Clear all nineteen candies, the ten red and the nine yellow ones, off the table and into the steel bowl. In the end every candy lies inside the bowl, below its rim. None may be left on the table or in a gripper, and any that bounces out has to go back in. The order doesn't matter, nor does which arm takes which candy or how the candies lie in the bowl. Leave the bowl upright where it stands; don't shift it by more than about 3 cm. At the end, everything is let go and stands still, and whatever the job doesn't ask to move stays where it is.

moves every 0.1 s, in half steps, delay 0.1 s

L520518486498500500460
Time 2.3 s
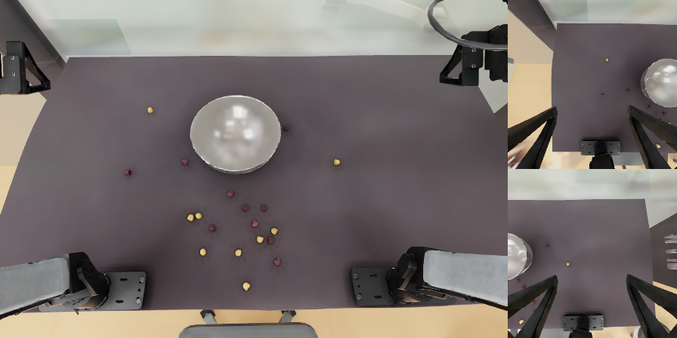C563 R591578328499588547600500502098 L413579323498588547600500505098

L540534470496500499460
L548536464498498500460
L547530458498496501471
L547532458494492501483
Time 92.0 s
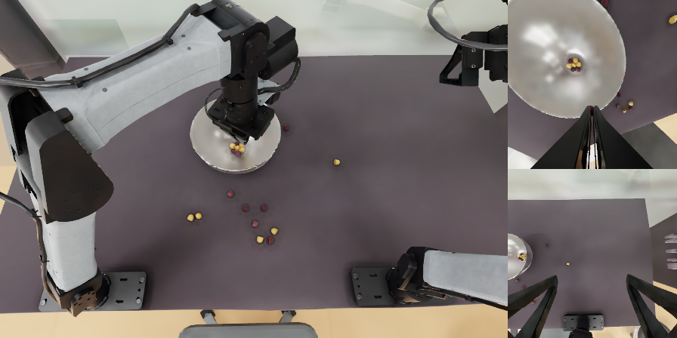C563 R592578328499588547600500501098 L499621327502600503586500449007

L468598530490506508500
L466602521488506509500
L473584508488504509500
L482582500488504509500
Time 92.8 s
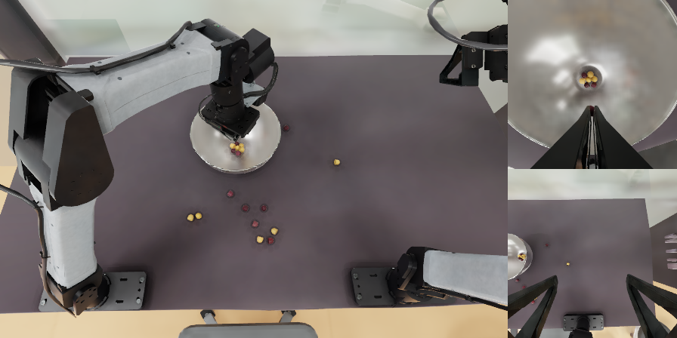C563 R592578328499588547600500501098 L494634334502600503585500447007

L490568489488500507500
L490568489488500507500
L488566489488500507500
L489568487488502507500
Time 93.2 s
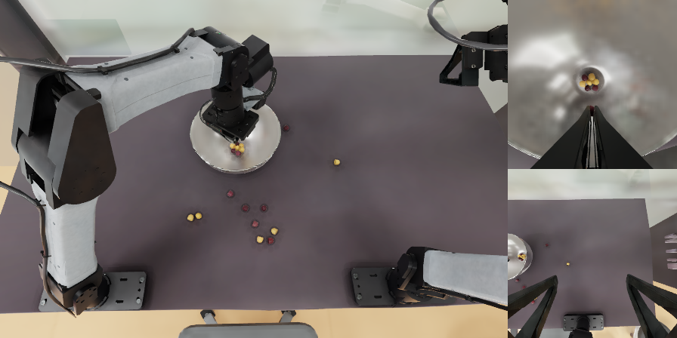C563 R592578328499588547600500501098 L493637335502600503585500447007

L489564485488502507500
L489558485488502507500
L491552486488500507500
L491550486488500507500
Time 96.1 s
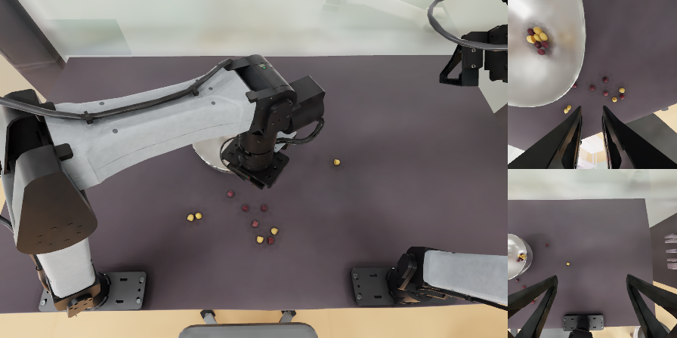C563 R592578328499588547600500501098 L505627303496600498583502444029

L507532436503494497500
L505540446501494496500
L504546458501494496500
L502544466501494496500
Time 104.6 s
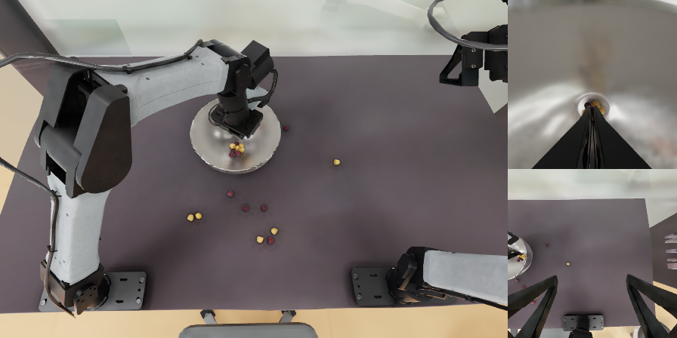C563 R592578328499588547600500501098 L497645344507599510585499447006

hold
L500498500500500500523
L500496500500500500523
L507470471500500500511
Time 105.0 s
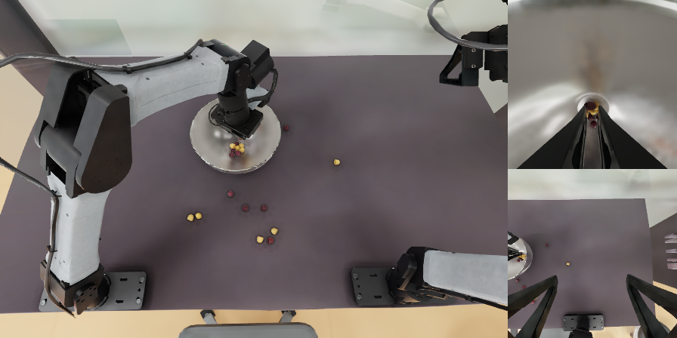C563 R592578328499588547600500501098 L498645344508599510585499447028

L512446441
L513420417497500503500
L518396404498500501500
L518388406500498500500
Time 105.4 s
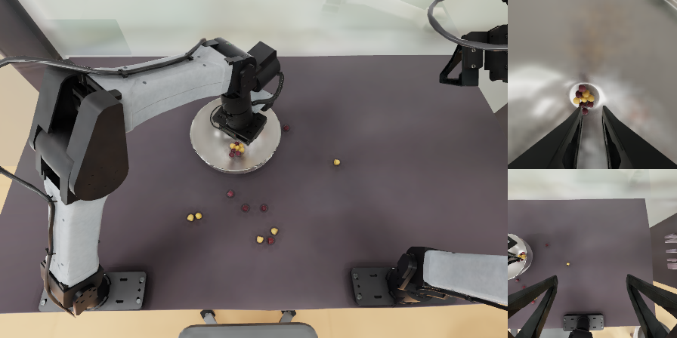C563 R592578328499588547600500501098 L500638334505600506584499445028

L520388414502496499500
L523392413502494499500
L523396409502494499500
L525436411502494499500
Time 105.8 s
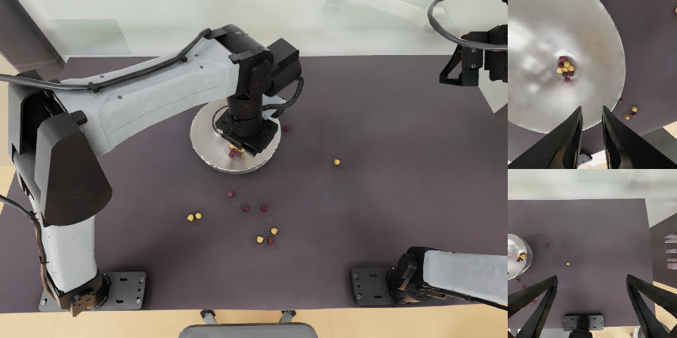C563 R592578328499588547600500501098 L503624319502600502583500445028

L525472418502494499500
L517496428502494500500
L508524430499494504500
L509538434499494504500
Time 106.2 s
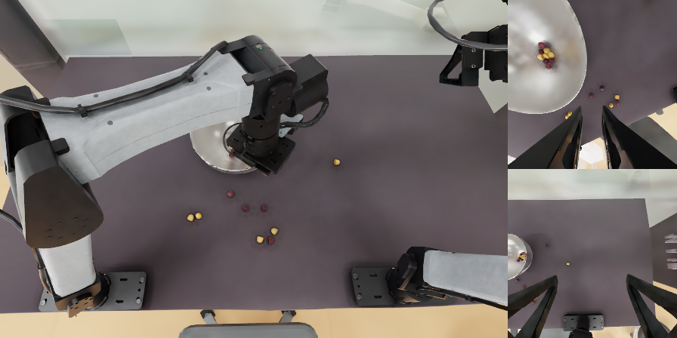C563 R592578328499588547600500501098 L510623307503600502583499444028

L506540438499494506500
L507542436499494506500
L509548436499494506500
L506550438496494507500
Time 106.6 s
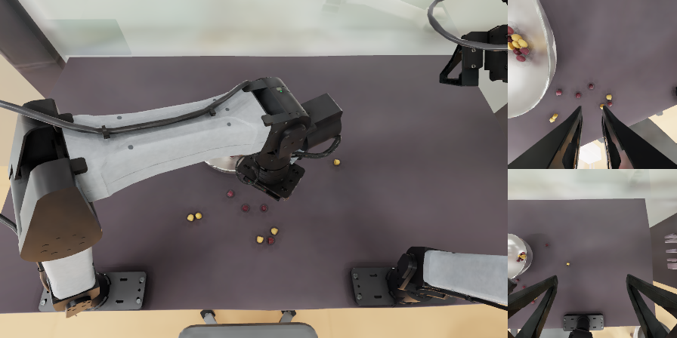C563 R592578328499588547600500501098 L514631298502600502583499445028

L504556437496494507500
L504564439496494509500
L500568440495496513500
L492552455495496511500
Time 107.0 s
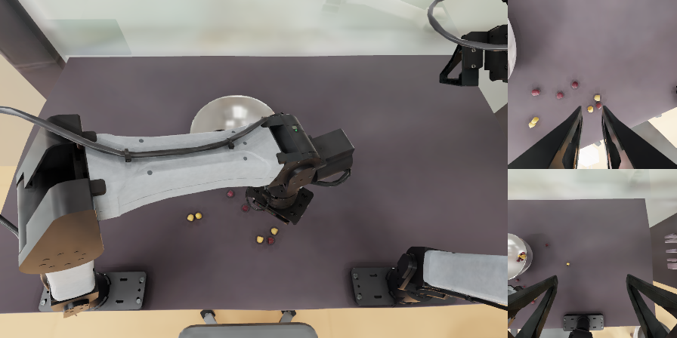C563 R592578328499588547600500501098 L518639290502600501584499445028

L486548470496496509500
L484546482498496508500
L482550481498498510500
L478548480497498512500
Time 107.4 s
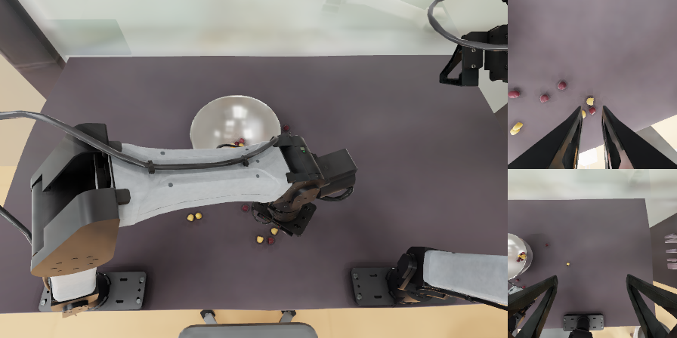C563 R592578328499588547600500501098 L520644288502600500585499447028

L478540480498500510500
L479534483498500508500
L479534483498500508500
L479534483498500510500
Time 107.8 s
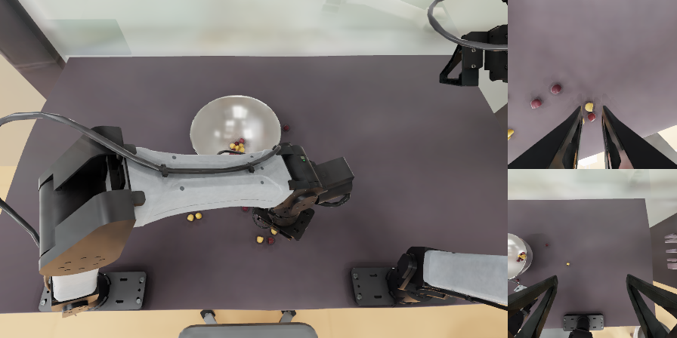C563 R592578328499588547600500501098 L520648287502600500585499447028

L479534483498500510500
L479530483498500510500
L479524485498500508500
L479520485498500508500
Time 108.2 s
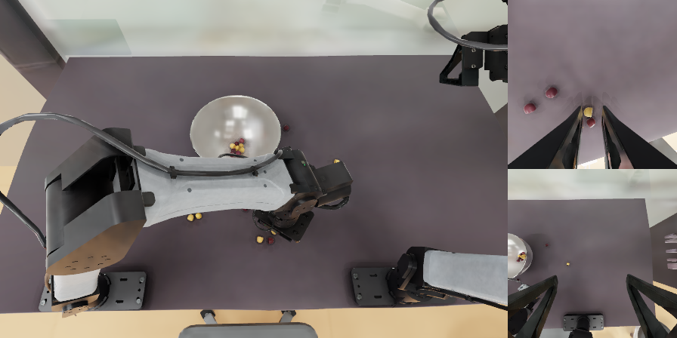C563 R592578328499588547600500501098 L520650287501600500585499447028

L477518484500500508500
L477516486500500508500
L478514487498500508500
L480512487498500508500
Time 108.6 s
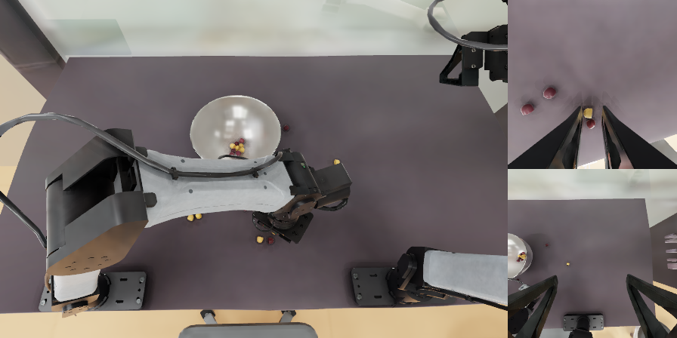C563 R592578328499588547600500501098 L519652286500600500585500447028

L484508488499500506500
L488506491
L493502496
hold
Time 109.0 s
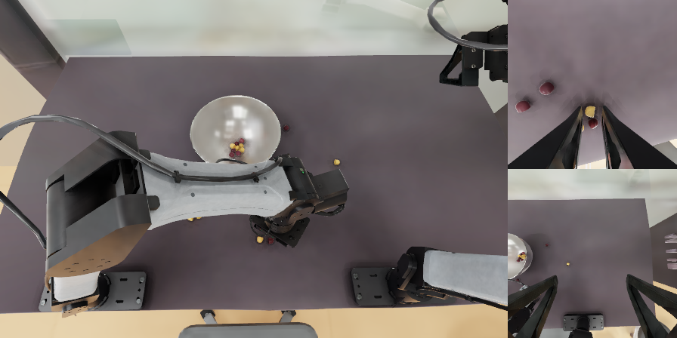C563 R592578328499588547600500501098 L517653285498600499585501447028

hold
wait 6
L501498502500500500479
L501498502500500500479
L501498502500500500491
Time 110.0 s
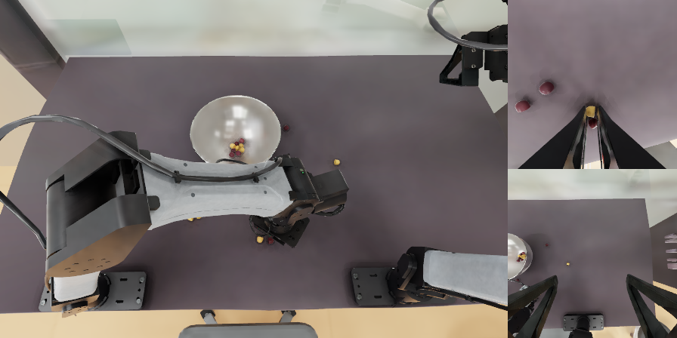C563 R592578328499588547600500501098 L517653285498600499585501447007

hold
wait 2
L502490500
L502482500
L505466503
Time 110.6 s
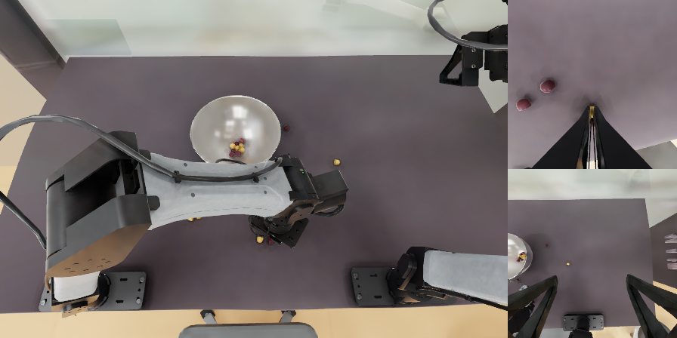C563 R592578328499588547600500501098 L516653284496600498585502447006

L509450504
L507430514504500493500
L503412521504500491500
L502400533505500489500
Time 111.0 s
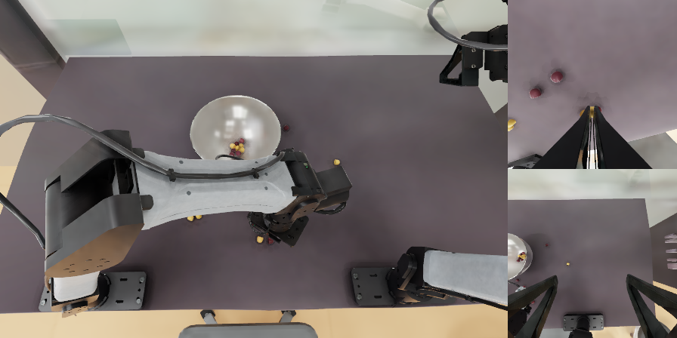C563 R592578328499588547600500501098 L515646284493600497584505447006

L500396545505500487500
L497400549505502489500
L493404548504504491500
L500432533505506489500
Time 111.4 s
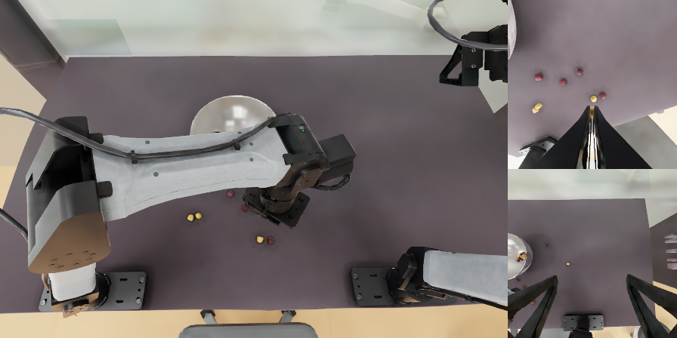C563 R592578328499588547600500501098 L513632290494600497586504448006

L505458522505506489500
L504476509504504493500
L504478507504504493500
L503480507503502495500
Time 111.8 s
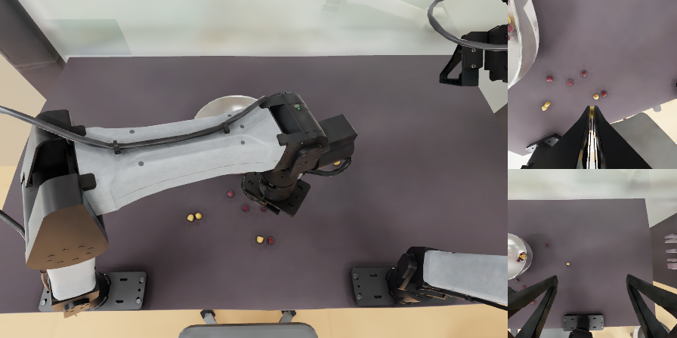C563 R592578328499588547600500501098 L513629292496600498585503448006

L503480507503502495500
L503482507503502495500
L501486506
L501492504
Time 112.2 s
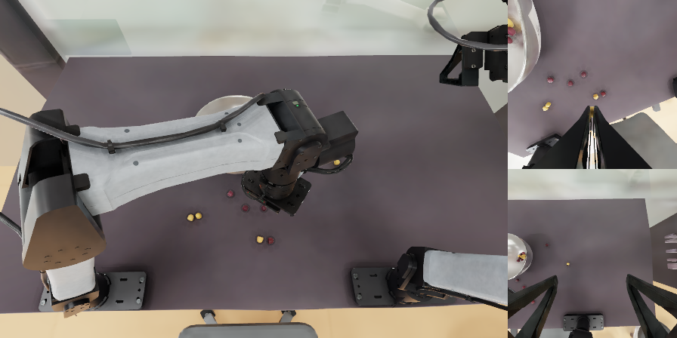C563 R592578328499588547600500501098 L514627293498600499585501447006

L500496502
hold
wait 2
L489496528
L479490557
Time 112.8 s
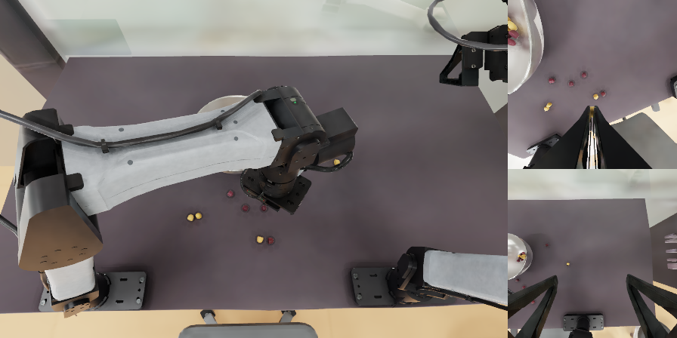C563 R592578328499588547600500501098 L513626294498600499584501446006

L476488568
L475490572
L477494571
L481502563497506503500
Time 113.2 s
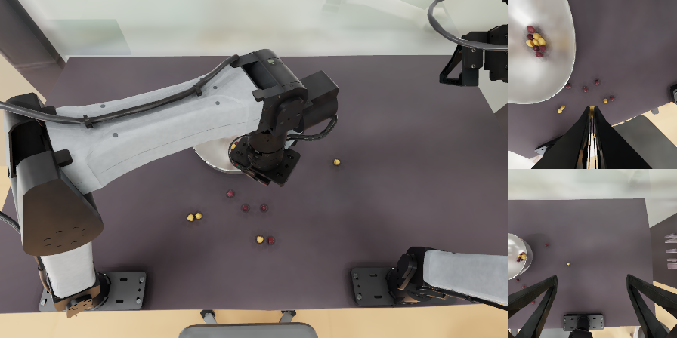C563 R592578328499588547600500501098 L509620306501600501586500449006

L478516567497506505500
L476526568494506507500
L477528564494506507500
L473546562494506507500
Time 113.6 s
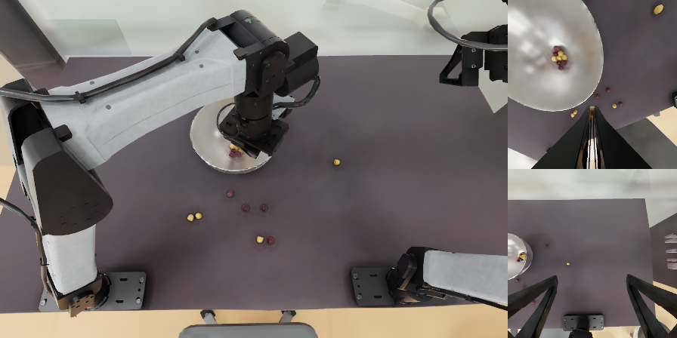C563 R592578328499588547600500501098 L504618319502600502586499449006

L473564555494506507500
L475568545492506506500
L473588537492506508500
L471602526489506510500
